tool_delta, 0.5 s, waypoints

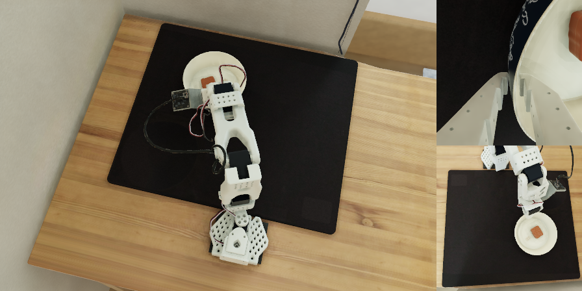R 3 788 435, -5 93 35, -12 -35 93, 5. Camera 853, 0 92 39, 100 0 0

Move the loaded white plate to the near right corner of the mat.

R399410466499477559495
